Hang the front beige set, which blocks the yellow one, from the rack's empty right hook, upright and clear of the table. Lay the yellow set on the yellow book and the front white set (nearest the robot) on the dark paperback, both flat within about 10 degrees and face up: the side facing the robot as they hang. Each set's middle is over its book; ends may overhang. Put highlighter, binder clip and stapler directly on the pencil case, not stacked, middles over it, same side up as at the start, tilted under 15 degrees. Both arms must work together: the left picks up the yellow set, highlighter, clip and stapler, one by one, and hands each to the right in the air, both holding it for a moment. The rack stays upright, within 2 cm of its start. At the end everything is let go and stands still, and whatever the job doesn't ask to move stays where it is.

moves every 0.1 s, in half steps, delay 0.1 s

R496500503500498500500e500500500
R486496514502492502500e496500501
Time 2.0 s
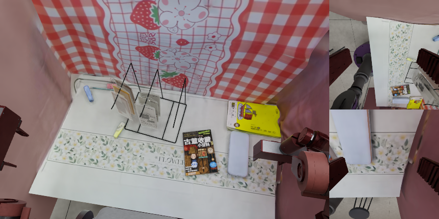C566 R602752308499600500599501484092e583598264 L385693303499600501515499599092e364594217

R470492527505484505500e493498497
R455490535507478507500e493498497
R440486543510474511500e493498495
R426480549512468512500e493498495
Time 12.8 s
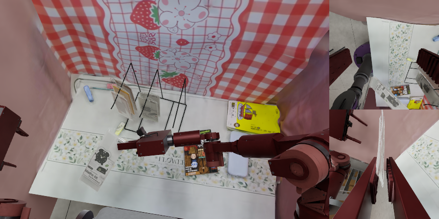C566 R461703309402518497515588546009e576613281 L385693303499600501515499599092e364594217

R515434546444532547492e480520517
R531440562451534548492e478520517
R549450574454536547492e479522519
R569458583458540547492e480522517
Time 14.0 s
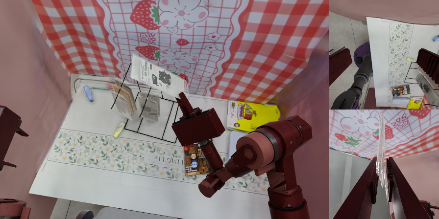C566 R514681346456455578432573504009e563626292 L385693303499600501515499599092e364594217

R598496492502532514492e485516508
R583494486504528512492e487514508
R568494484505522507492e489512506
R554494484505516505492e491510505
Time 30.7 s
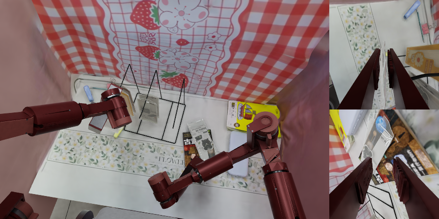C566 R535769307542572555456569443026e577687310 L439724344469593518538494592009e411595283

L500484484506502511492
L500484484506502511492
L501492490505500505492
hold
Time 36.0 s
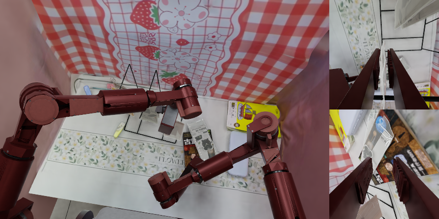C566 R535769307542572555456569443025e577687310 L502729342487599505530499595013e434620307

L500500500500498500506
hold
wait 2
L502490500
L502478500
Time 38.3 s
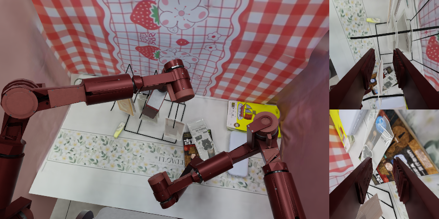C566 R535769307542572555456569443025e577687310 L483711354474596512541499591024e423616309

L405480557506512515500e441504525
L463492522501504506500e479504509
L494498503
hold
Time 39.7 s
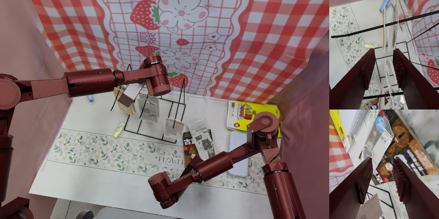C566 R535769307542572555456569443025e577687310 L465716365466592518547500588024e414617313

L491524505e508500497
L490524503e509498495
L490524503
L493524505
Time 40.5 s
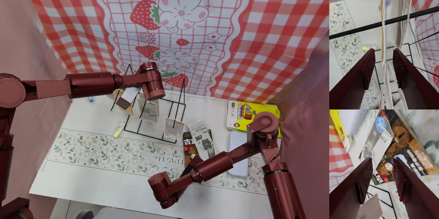C566 R535769307542572555456569443025e577687310 L461726368466592517547500589024e415618315

L494514503500498502476
L500502500500500500476
L500500500500500500492
L500500500500500500492
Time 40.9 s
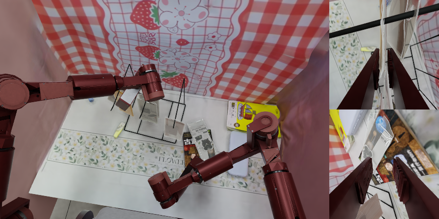C566 R535769307542572555456569443025e577687310 L460729368466592518546500589009e416618314

L500500500500500500492
L497500490502498500492
L495498479502496498492
L494500475
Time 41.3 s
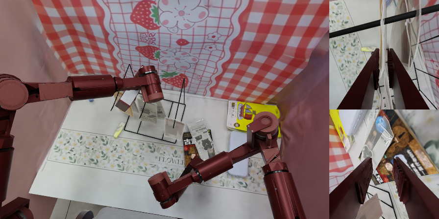C566 R535769307542572555456569443025e577687310 L460729366466592518546500589009e416618313

L492500475500496498492
L492502475
L493502477500496498492
L493502477
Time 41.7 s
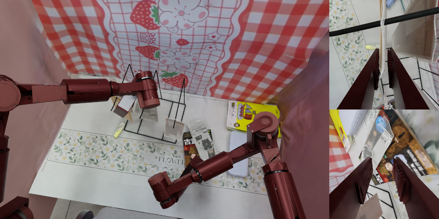C566 R535769307542572555456569443025e577687310 L458729361467593517543499590009e414615311

L493502477500496498492e500484484
L492502475500494498492e502484484
L492502475
L494500477502496500492
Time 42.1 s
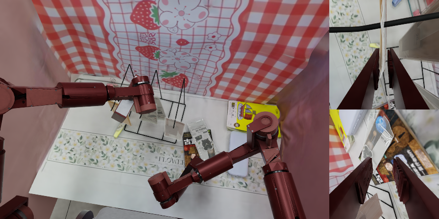C566 R535769307542572555456569443025e577687310 L457730355467593515540499592009e413612309

L493498477502496498492
L493498477500496498492
L493496477
L493494477500496498492
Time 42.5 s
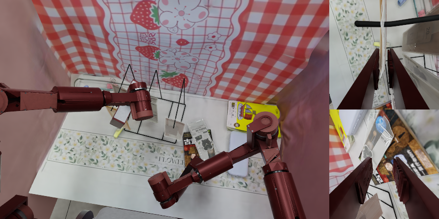C566 R535769307542572555456569443025e577687310 L455730350468593515537498593009e411609306

L493494477
L496496486
L496498486500496500492
L495498482
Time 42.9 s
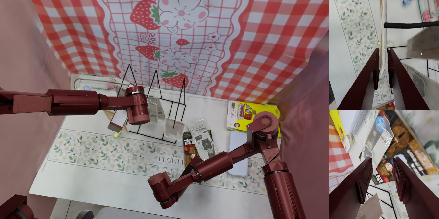C566 R535769307542572555456569443025e577687310 L454729346468594514535498594009e410607304

L496498486502498498492e507484477
L496492488498498500492e511486478
L494484487495498507492
L496482486495496507492
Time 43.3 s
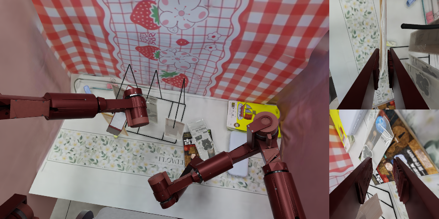C566 R535769307542572555456569443025e577687310 L453728343467594512533499594009e411605301

L496482486495496507492
L496484486495498507492
L496484486493498505492
L496482486493498507492
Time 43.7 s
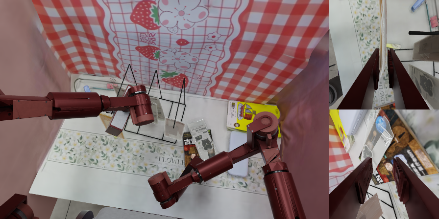C566 R535769307542572555456569443025e577687310 L452724340462592507531505595009e412605300

L496484486495498507492
L499492492
hold
hold
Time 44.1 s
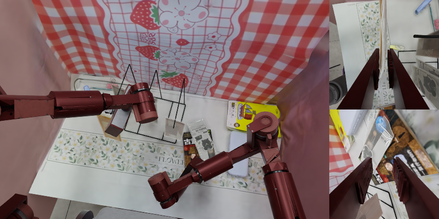C566 R535769307542572555456569443025e577687310 L451721338459591504529509595009e413605300

hold
hold
hold
hold
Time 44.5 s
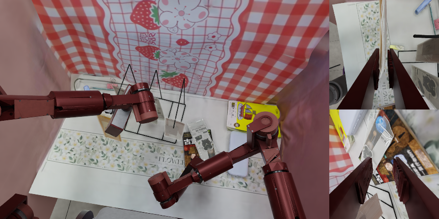C566 R535769307542572555456569443025e577687310 L451721338459591504529509595009e413605300

hold
hold
hold
hold
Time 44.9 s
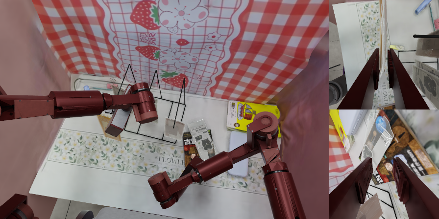C566 R535769307542572555456569443025e577687310 L451721338459591504529509595009e413605300

hold
hold
hold
hold
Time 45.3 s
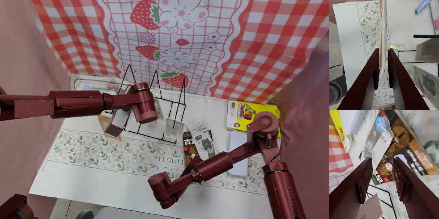C566 R535769307542572555456569443025e577687310 L451721338459591504529509595009e413605300

hold
hold
hold
hold
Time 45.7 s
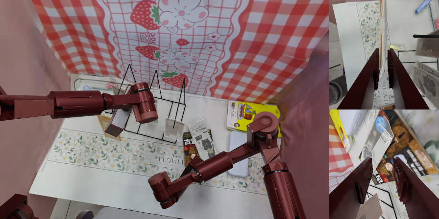C566 R535769307542572555456569443025e577687310 L451721338459591504529509595009e413605300

hold
hold
hold
hold
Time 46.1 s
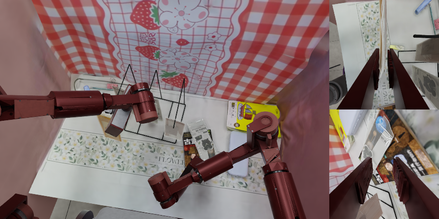C566 R535769307542572555456569443025e577687310 L451721338459591504529509595009e413605300

hold
hold
hold
hold
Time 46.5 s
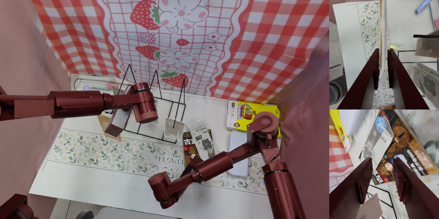C566 R535769307542572555456569443025e577687310 L451721338459591504529509595009e413605300

hold
hold
hold
hold
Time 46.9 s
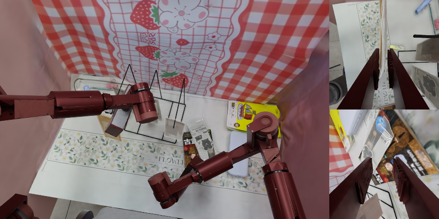C566 R535769307542572555456569443025e577687310 L451721338459591504529509595009e413605300

hold
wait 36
L516434502503506493492e478476475
L549282491507520477492e428430414
L558174455511532466492e395408362
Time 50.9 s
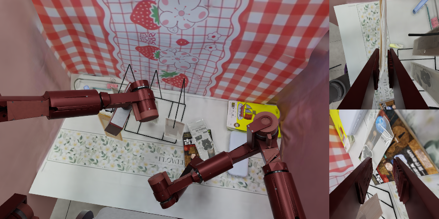C566 R535769307542572555456569443025e577687310 L454708337463593506534507594009e410601296

L529298463511518478492e434448411
L507388467506512489492e462476447
L502434475501508494492e477488469
L503478493
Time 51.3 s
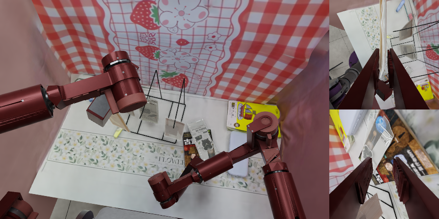C566 R535769307542572555456569443025e577687310 L460668329479596515548497588009e396590278

hold
hold
hold
hold
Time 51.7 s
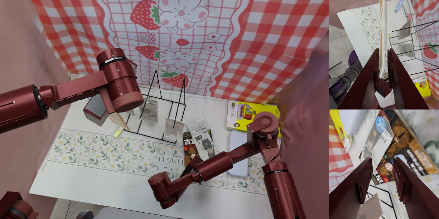C566 R535769307542572555456569443025e577687310 L460666329479597516548496588009e395590277

hold
hold
hold
hold
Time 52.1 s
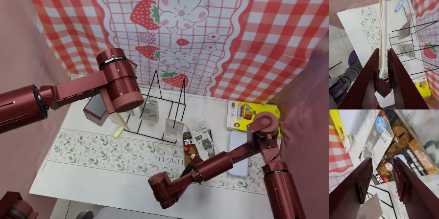C566 R535769307542572555456569443025e577687310 L460666329479597516548496588009e395590277

L508498511506508499492e499498496
L530492540518524495492e499498494
L561478572529544492492e501498492
L589460592539562492492e502496490
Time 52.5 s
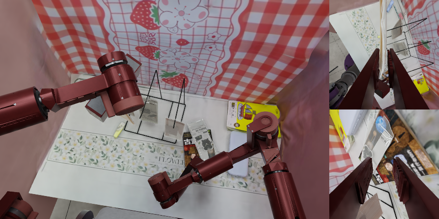C566 R535769307542572555456569443025e577687310 L465665335485595527559487580009e395589276

L607442593548574495492e502496488
L613428578550576499492e500496486
L607424555547568503492e502496488
L590434531539554506492e505498491
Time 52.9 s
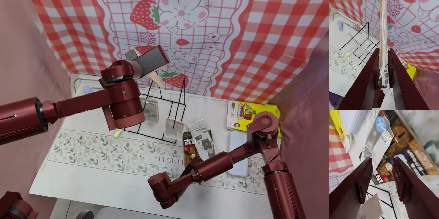C566 R535769307542572555456569443025e577687310 L488652354511580559589466529009e396589274

L555458514525532504492e503498493
L519484505508512501492e500500498
hold
hold
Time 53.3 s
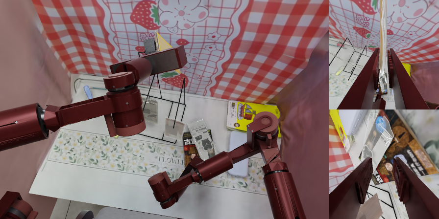C566 R535769307542572555456569443025e577687310 L498645357523571567594466504009e396588273

hold
hold
hold
hold
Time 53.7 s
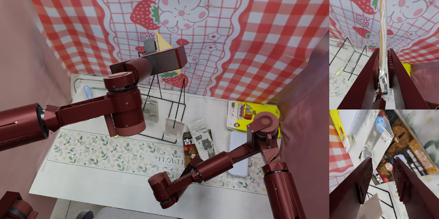C566 R535769307542572555456569443025e577687310 L498645357523571567594466504009e396588273

hold
hold
hold
hold
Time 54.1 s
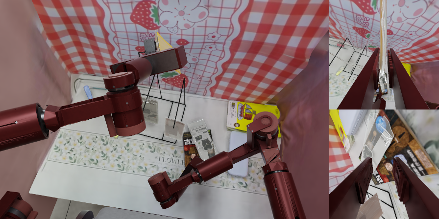C566 R535769307542572555456569443025e577687310 L498645357523570567594466504009e396588273

R502490512506500501500e502486502
R508462543523504507500e506456501
R516424579543508514500e510418501
R519388600558506522500e513386494
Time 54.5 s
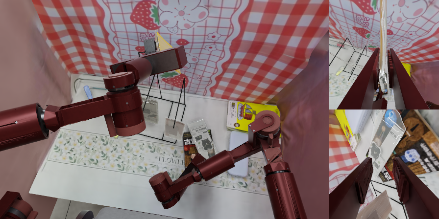C566 R535766311542569560454572449025e577683310 L498645357523570567594466504009e396588273

R520360606567504526500e512368484
R519342600567500528500e510362472
R514338583565496529500e509366462
R511352561556494526500e502384459
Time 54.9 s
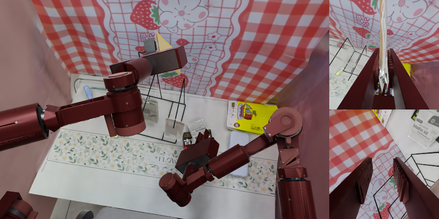C566 R539738333533541585437577488025e579657307 L498645357523570567594466504009e396588273

R506382540541494520500e503412463
R503428520524496513500e502448475
R501472506509498505500e501480490
R500494502
